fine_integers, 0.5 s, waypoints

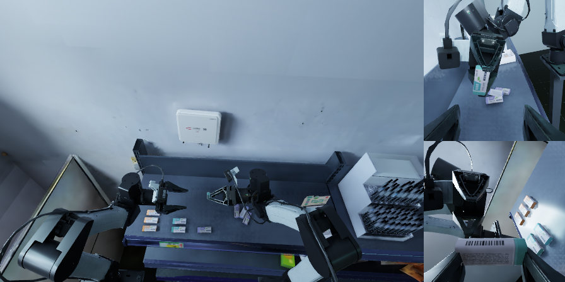R 258 -24 161, -4 99 -14, 40 -12 -91, 52. L 237 77 181, 3 -100 -4, -98 -2 -22, 57. Camera -110 -20 887, 67 1 -75, 4 -100 3
25817,-2402,16139,-16798,-3772,-2719,5209,23693,7685,18150,11526,-13907,13664,5676

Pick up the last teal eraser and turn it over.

24033,-1519,16815,-15768,-674,1003,4100,23766,542,16900,12406,-11922,12016,5586
